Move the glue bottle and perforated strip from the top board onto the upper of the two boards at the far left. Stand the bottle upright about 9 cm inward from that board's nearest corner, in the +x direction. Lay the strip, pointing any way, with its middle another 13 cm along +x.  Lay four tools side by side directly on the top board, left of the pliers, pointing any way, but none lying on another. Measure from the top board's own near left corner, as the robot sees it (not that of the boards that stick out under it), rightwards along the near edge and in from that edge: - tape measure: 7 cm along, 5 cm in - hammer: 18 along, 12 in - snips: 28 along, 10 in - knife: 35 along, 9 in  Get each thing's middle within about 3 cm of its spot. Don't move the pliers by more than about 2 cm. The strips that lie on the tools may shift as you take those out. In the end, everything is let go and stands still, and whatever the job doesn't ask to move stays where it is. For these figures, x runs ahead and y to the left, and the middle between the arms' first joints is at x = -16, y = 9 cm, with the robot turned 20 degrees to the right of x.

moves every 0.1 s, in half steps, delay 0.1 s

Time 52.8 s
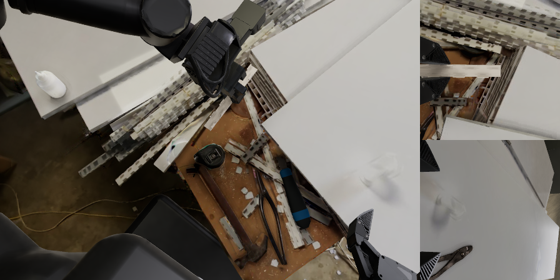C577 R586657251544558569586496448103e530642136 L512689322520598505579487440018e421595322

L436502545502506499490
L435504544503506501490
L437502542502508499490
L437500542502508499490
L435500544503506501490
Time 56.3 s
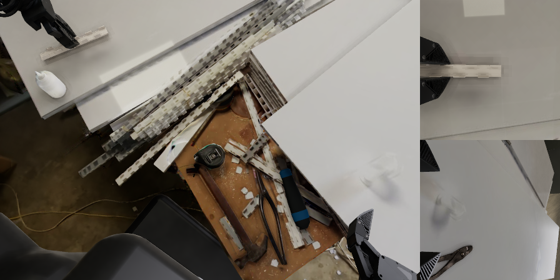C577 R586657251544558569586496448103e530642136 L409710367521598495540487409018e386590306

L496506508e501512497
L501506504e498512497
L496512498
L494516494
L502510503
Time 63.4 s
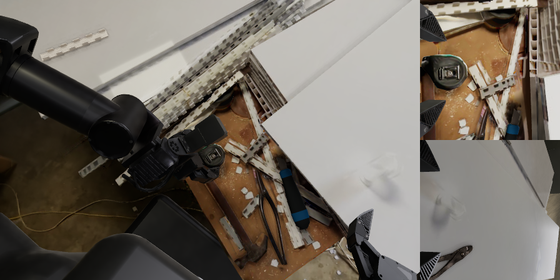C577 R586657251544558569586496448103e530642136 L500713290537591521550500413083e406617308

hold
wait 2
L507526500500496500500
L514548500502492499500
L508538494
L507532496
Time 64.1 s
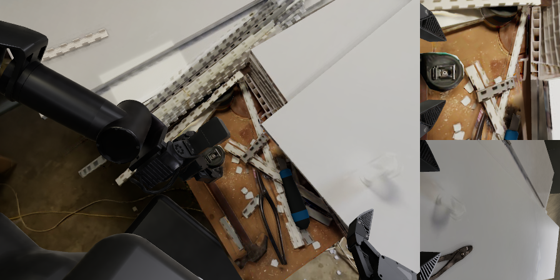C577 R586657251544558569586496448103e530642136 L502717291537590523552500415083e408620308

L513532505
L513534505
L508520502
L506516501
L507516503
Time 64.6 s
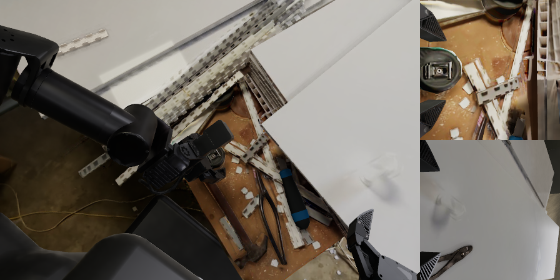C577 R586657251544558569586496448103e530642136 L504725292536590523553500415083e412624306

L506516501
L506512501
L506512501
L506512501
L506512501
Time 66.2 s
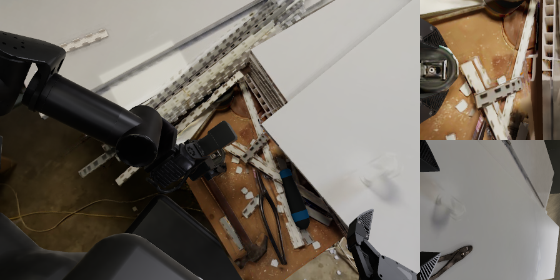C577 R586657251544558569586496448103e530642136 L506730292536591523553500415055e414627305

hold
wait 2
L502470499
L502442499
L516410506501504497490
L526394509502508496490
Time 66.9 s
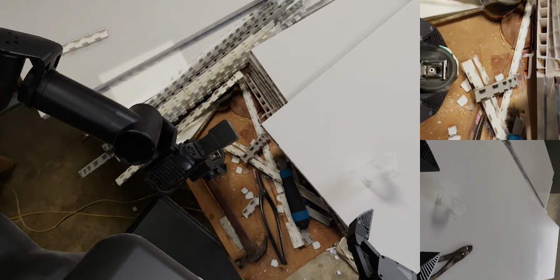C577 R586657251544558569586496448103e530642136 L506723291535591522552500415055e413624306

L538386510504510495490
L542386508503512498490e508474519
L544386509503514498490e515478519
L549386508504512495490
L554406509504512495490
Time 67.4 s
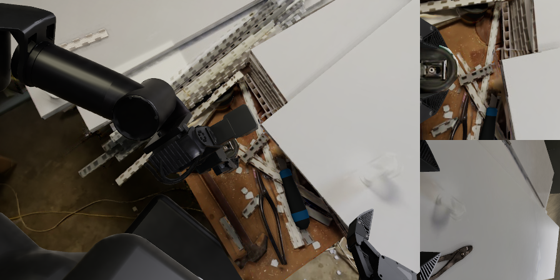C577 R586657251544558569586496448103e530642136 L513696291537591518544501410055e415618311

L562424514502512496490
L567450518502510496490
L572462524504508495490
L569480521501508497490
L572488521502508499490
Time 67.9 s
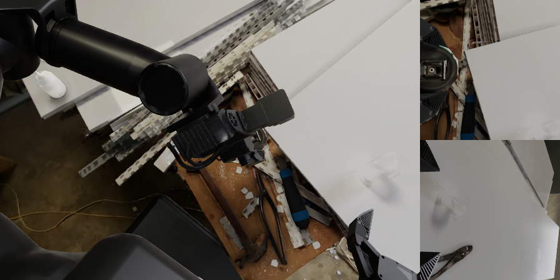C577 R586657251544558569586496448103e530642136 L527683293540590515535501406055e427614316

L573494523502508499490e564506498
L573496519501508497490e563506496
L571498520501506497490
L571498520502506499490
L568500519502506499490
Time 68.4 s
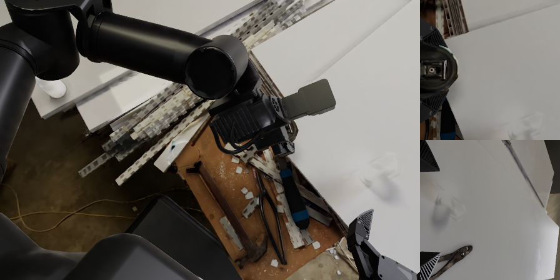C577 R586657251544558569586496448103e530642136 L544683297542590513528501404055e441615316

L559504516502506499490
L542506513
L528514510502504499490
L520520508
L512520507
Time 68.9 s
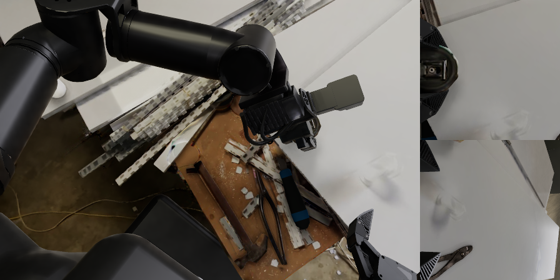C577 R586657251544558569586496448103e530642136 L556685300544589512524501403055e452614315

L511516505
L509514503
L507510503
L503510501
L501514502
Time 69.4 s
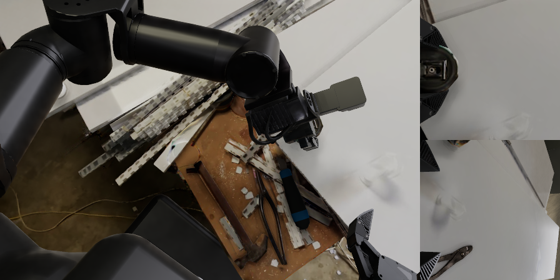C577 R586657251544558569586496448103e530642136 L558689301544589512523502403055e454614314

L498516501
L498514501
L500510500
L500506500
hold
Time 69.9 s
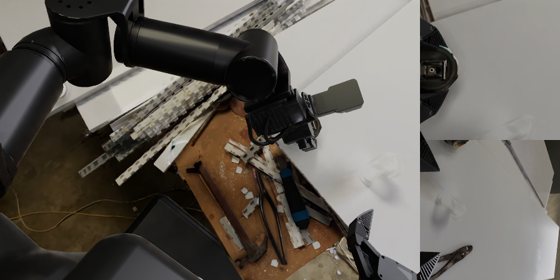C577 R586657251544558569586496448103e530642136 L558691301544589512523502403055e454615313

hold
hold
L501502502500500500530
L501500502500500500530
L498500501500500500526
L498500501500500500511
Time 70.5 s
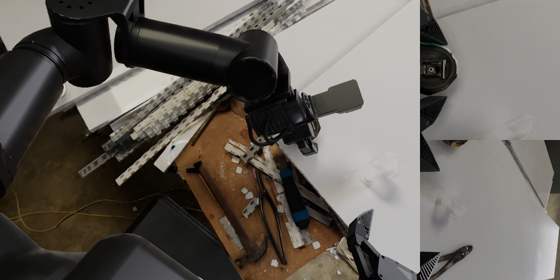C577 R586657251544558569586496448103e531642136 L558691301544589512523501403078e454615313

hold
hold
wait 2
R485520496494492499500 L488472496502502492500
R470540491490484499500 L477446494505502482500
R462554487487482499500 L466436499506498477500
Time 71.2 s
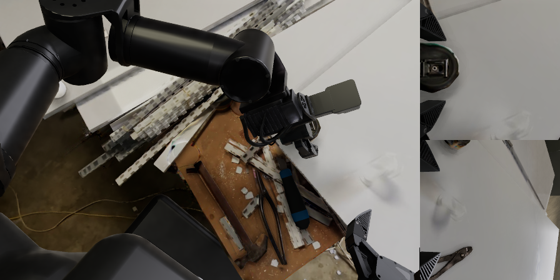C577 R584659250542558569587494451103e532640134 L557687300548587512522501403084e450615314

R464552486487484499500 L457442497504498478500
R465548487488484501500e531460464 L458450499504498481500
R465550487488482501500e538458467 L453460505503496486500
R460560484486480500500 L445464511502494489500
R453566481483478500500 L437472521502492492500e418496493
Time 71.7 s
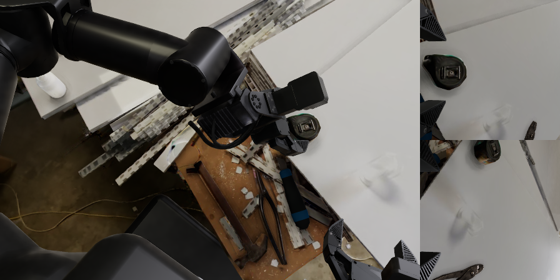C577 R577669248534563569593489464103e538631124 L549674300561578516524501403084e432614317

R452566482483478500500 L435478525501490494500e420494489
R453564484483478500500 L432484524501490497500
R453562484486476500500e549472498 L434482523502490496500
R457562490486476500500e552476506 L434480523501490494500
R459568489483476500500 L432482524499490496500
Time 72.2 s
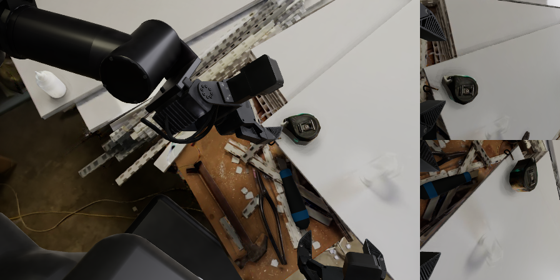C577 R565686244520573565598485487103e548623122 L532667306565573522532501405084e411609315

R467566501483476497492 L433484526501492497500
R474564508483476497492 L439484524502492496500
R487538509492484498493 L462492516502494499500
R497530517494488499478 L483500504
R497536517492486498481
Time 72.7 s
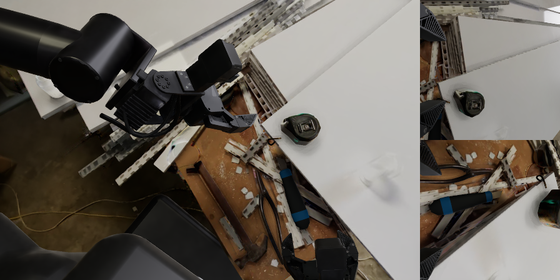C577 R558700245510580559598483506094e558624129 L520663310566571527538500407084e397600311

R499536520492486498485
R500522514494492499494
R503518512496494498484
R501518512496494498485
R501518512497494499488
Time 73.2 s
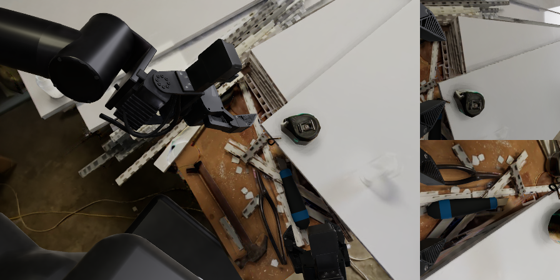C577 R558707248506583555597482516071e562627135 L520663310565571527538500407084e397600311

R499512510497494499495
R503510508
R501510509497496499500
R500512507
R503510508497496499500
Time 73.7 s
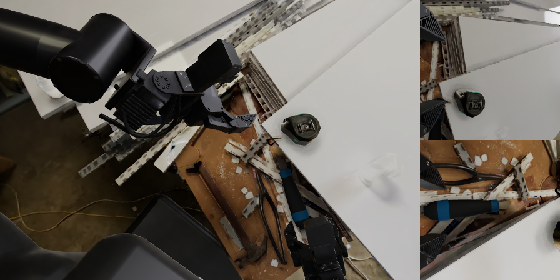C577 R558710250504585553596482520063e564629139 L520663310565571527538500407084e397600311

R501508504
R503502505
hold
hold
hold
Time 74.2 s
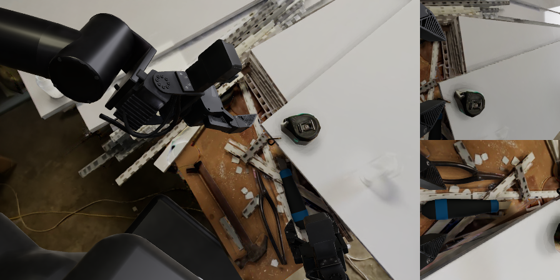C577 R558711251504585552596483522063e564630141 L520663310565571527538500407084e397600311

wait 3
R498518508
R497536517500496500500
R492546524
R497546524500496500500
R495530518
R500524514
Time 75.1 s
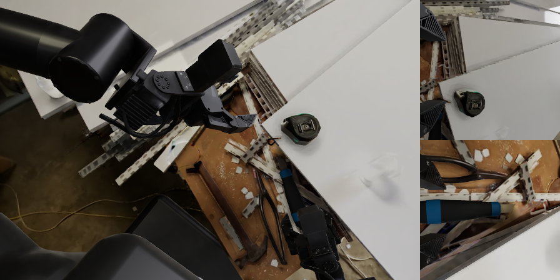C577 R557720255502585552595483525063e563633145 L520663310565571527538500407084e397600311

R500522517
R498522516
R498514511
R499512510
R499512510
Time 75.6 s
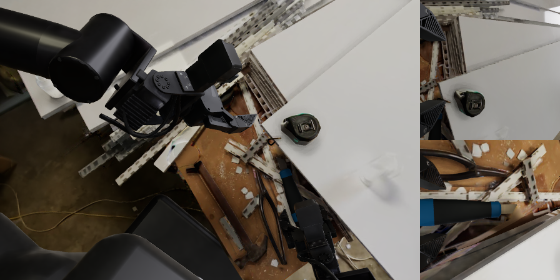C577 R557725258502586552595482525063e562636149 L520663310565571527538500407084e397600311

R499512510
R499510510
R499510510
R499510510
R499506506500498500460
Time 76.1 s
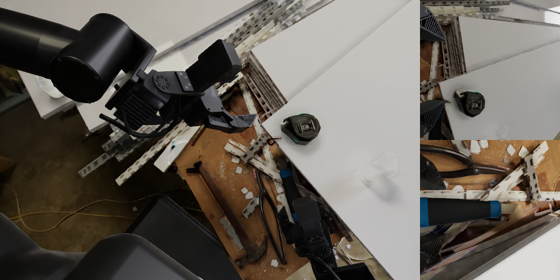C577 R557729260502585552595482525063e561638151 L520663310565571527538500407084e397600311

R499500503500498500460
R501498502502500499466
R501500502500500500480
R500500500500500500480
R500498500500500500480
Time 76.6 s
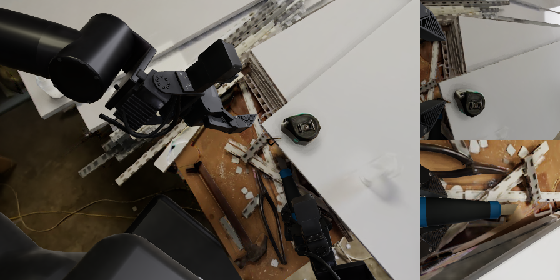C577 R557729260502586552595482525042e561638152 L520663310565571527538500407084e397600311

hold
hold
hold
hold
hold
hold
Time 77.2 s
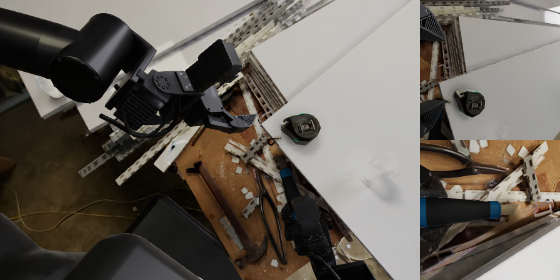C577 R557729260502586552595482526042e561638152 L520663310565571527538500407084e397600311

hold
R486478486
R471454474
R452426465
R445412457
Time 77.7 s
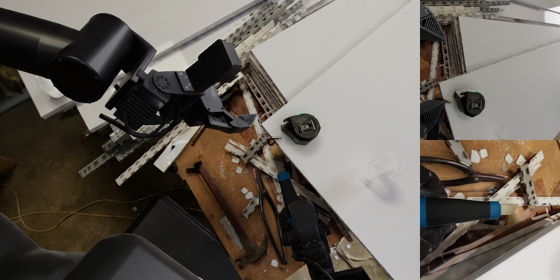C577 R555725257502586551595482525042e562637149 L520663310565571527538500407084e397600311

R457400457
R471396457
R500392464
R515390468
R542412479503512501490
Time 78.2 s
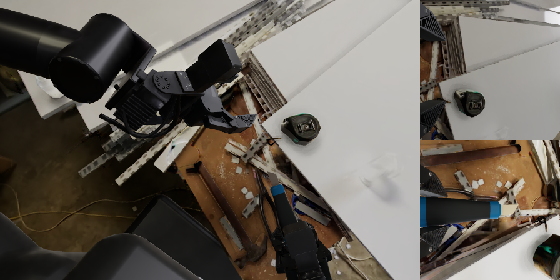C577 R546698245501586551595484526042e561630138 L520663310565571527538500407084e397600311

R554434488503522501490
R566464494501534502490
R570478504503538501490e459542518
R568492508502540503490e461544528
R578496508501540502490
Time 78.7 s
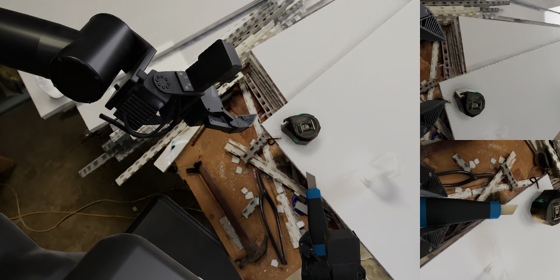C577 R560686242512586550599485503042e555634137 L520663310565571527538500407084e397600311

R575496512504542502490
R583496509503542501490
R575500507502540503490e505518535
R575500507501540504490e503518541
R575500507501540504490
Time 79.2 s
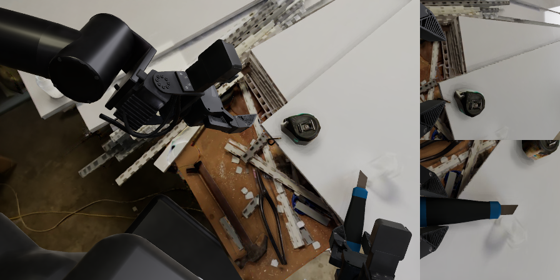C577 R577686243527586543594487468042e552640145 L520663310565571527538500407084e397600311

R574498510502540503490
R567502510502538503490
R557506510502534503490e530488509
R541506507501524502490e541476489
R528518498497514499490
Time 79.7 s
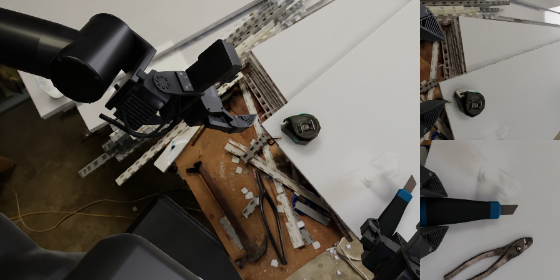C577 R594687245537586534579490439042e553643153 L520663310565571527538500407084e397600311

R517524503499512503490
R515522504499510503490e516490494
R513516505501508502490e521484488
R513514501
R506510501500504500490
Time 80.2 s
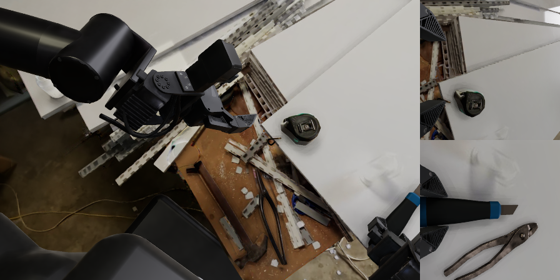C577 R598691245539587530573490433042e557640151 L520663310565571527538500407084e397600311

R503512501
R499514503
R497518502e504494492
R497516499e504494492
R501510497
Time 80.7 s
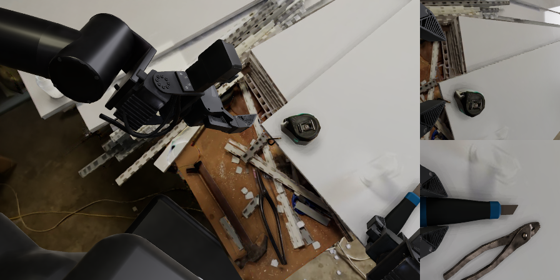C577 R599694245540587529572490431042e557640151 L520663310565571527538500407084e397600311

R499504498
hold
hold
R498502501500500500522
R498502501500500500522
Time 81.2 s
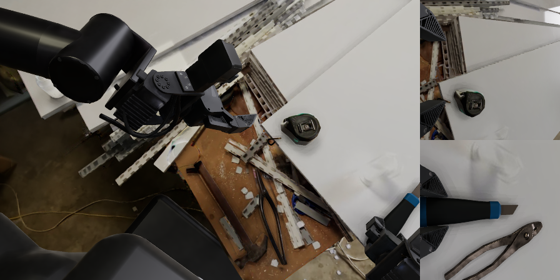C577 R599695245540587529572490432042e557640150 L520663310565571527538500407084e397600311

R500502500500500500518
R500502500501500502507
hold
hold
hold
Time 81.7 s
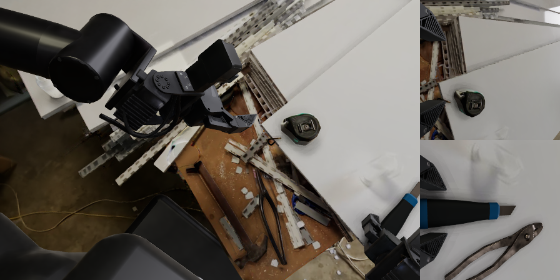C577 R599695245540587529572490432061e558639150 L520663310565571527538500407084e397600311

hold
R497470499498498501500
R493440500498496501500
R478436507494484502500
R457454507486474504500
R445478508484468506500e573446509
R441494506484466508500e575440507
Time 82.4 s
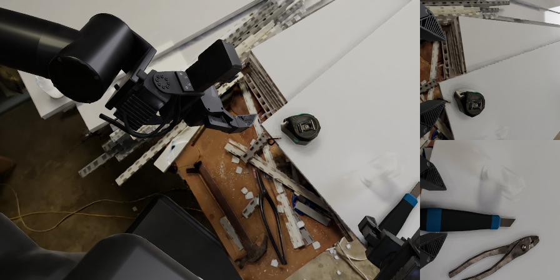C577 R591685245532591527581489442061e565636153 L520663310565571527538500407084e397600311

R441500499483466507500
R442502503483466507500
R438502505483466507500e547464541
R441500506483466507500e550460546
R442498503483466507500
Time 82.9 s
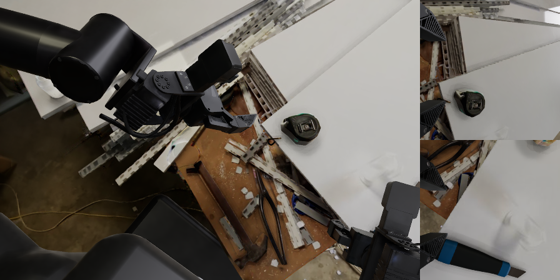C577 R574686244516597520595490470061e578626160 L520663310565571527538500407084e397600311

R441500506484466508500
R436508509484466508500
R436514509484466508500e524476568
R442522510486466507500e515482569
R448528513486468504500
